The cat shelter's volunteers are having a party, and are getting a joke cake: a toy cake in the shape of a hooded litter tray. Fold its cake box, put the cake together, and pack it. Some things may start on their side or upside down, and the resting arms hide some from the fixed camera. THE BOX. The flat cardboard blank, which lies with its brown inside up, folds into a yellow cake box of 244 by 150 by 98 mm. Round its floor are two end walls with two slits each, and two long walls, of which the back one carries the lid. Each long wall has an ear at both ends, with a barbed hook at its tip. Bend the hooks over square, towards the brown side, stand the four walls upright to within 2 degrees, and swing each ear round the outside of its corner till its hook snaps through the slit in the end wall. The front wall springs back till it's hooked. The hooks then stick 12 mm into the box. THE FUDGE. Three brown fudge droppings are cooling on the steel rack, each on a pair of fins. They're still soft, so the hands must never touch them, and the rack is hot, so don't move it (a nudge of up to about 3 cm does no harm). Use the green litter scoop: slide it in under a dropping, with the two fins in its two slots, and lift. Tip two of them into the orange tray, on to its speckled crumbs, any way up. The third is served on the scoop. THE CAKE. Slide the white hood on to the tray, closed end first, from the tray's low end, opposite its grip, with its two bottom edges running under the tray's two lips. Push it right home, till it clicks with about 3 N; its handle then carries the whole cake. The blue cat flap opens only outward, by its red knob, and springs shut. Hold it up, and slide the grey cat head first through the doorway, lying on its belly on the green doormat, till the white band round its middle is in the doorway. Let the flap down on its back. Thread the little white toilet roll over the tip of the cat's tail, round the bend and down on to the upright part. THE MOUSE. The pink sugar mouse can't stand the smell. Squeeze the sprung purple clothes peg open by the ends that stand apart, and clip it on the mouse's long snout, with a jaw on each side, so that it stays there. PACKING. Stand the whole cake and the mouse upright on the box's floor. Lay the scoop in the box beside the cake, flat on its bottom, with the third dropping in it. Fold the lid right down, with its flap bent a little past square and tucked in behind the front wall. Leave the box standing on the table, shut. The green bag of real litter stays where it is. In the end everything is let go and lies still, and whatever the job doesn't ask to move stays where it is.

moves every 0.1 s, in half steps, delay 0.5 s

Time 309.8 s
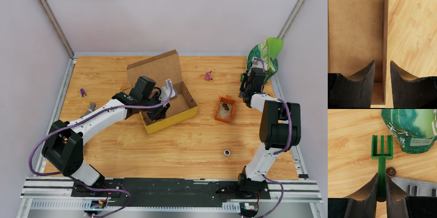C559 R601720418522548585597500475013 L498706365566571526542495409023

R498506498
R498514496
R500520496
R500526494500500500490
R502530494
R502522496
R502518498
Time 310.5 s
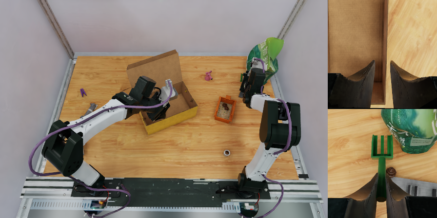C559 R601720418522547585597500475013 L498706365566571526542495409023

R502514498
R502512498
R502514496
R502516496
R502514496
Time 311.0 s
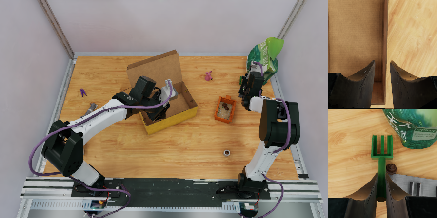C559 R601724417522548585597500475013 L498706365566571526542495409023

R502514496
R502512496
R502508498
R502506498
R502506498
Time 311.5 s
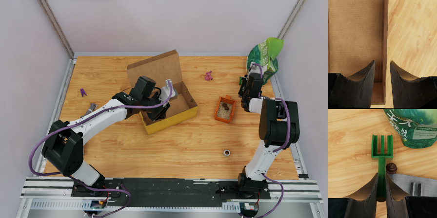C559 R601726417522547586597500475013 L498706365566571526542495409023

R502506498
R502508498
R502508498
R502506498
R502504498
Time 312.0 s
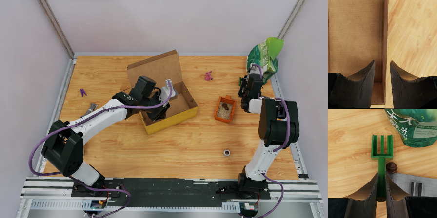C559 R601727417522547586597500475013 L498706365566571526542495409023

R502504498
R502504498
R502504498
R502504498
R502504498
R502504498
R502504498
R502504498
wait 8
R498502498
hold
R498502496500502498490
R496504494502504498490
R497504492
R495504492
R495504492
R495504492
R495504492
